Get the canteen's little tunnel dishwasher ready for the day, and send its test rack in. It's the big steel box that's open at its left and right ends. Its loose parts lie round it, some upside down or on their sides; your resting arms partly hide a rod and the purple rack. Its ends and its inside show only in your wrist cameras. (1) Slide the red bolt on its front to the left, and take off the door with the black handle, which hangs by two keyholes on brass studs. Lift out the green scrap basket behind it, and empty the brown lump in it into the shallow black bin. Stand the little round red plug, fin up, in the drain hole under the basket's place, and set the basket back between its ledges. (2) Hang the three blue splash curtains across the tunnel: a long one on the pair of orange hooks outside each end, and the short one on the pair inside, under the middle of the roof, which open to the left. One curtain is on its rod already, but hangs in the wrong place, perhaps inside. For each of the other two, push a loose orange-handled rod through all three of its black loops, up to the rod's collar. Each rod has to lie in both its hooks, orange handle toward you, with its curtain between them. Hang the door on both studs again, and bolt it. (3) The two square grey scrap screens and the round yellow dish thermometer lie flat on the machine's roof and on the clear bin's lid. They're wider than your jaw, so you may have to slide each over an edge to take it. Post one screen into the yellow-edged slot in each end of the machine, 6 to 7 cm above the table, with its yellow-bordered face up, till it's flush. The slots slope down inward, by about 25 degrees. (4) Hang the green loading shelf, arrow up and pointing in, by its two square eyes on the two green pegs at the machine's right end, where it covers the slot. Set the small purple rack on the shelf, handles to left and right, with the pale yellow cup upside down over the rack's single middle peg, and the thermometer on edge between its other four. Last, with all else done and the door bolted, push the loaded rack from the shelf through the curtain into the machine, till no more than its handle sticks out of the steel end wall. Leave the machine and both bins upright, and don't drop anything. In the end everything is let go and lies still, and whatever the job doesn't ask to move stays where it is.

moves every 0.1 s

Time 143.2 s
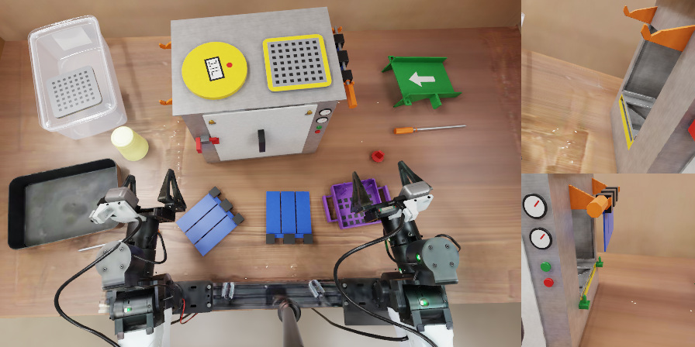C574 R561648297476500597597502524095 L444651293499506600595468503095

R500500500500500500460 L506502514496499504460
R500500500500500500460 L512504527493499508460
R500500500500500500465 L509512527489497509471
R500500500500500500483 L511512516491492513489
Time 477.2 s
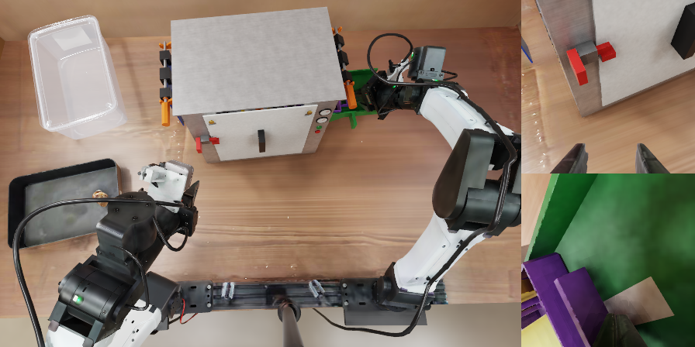C574 R559677357441567545551574457000 L468642287526558577595501468026

R493499503
R493499502
R493498502
R493498502
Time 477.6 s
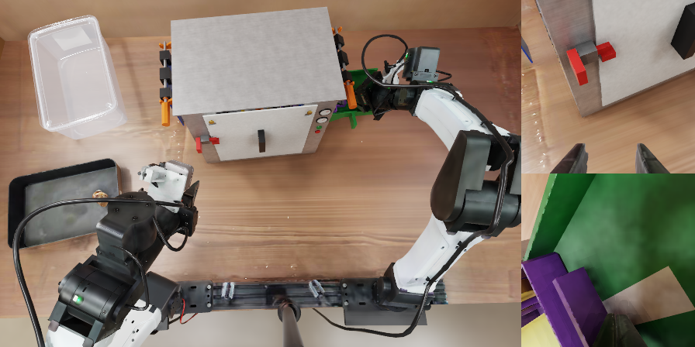C574 R557677357441567545552574457000 L468642287526558577595501468026

R493498503
R494499503
R494499503
R493499503
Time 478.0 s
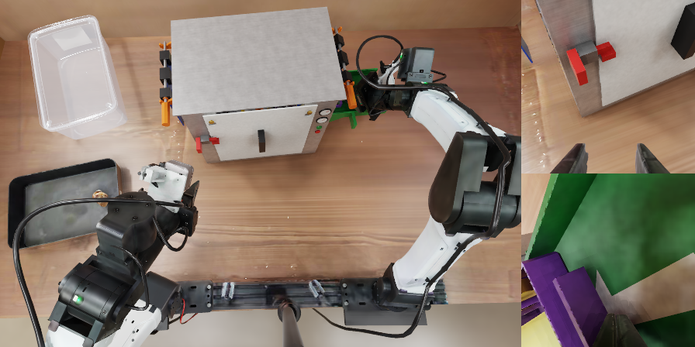C574 R554677356441567545552574457000 L468642287526558577595501468026

R494499503
R494499503
R494499503
R494499504
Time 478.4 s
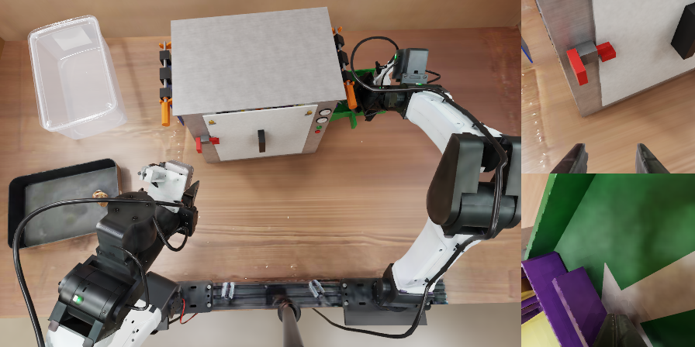C574 R551677356441567545552574457000 L468642287526558577595501468026

R494499504
R494499503
R495498503
R494498503
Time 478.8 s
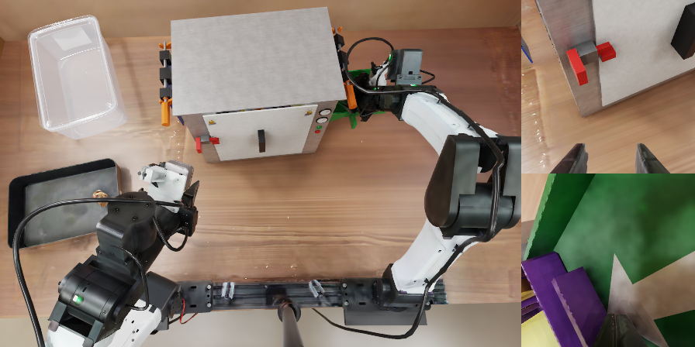C574 R549677356441567545552574457000 L468642287526558577595501468026

R493498503
R494499504
R494499504
R494499504
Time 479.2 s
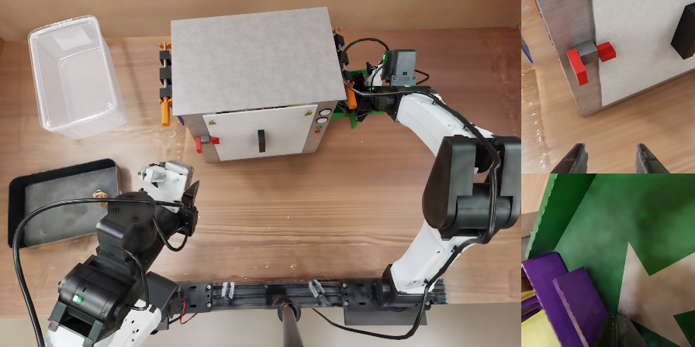C574 R546677355441567545552574457000 L468642287526558577595501468026

R495499503
R495499503
R494498504
R494498504
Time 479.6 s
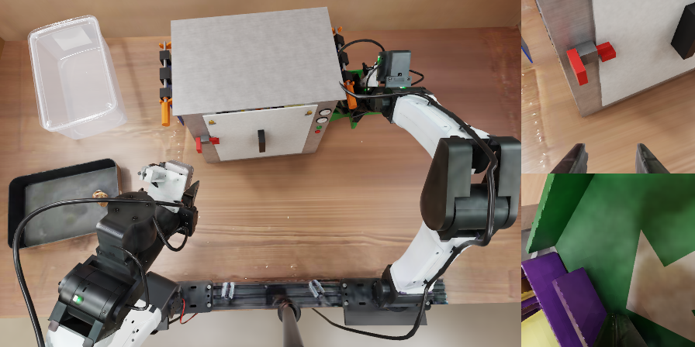C574 R543677355441567545552574457000 L468642287526558577595501468026

R494498504
R494498504
R495498504
R497499504
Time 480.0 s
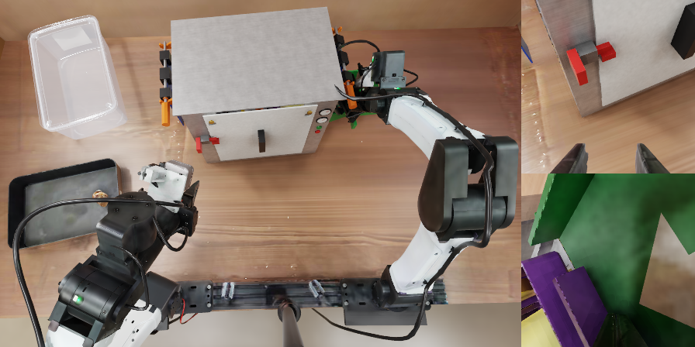C574 R541677355441567545552574457000 L468642287526558577595501468026

R500499504
R502498504
R502498505
R502498505
R502498505
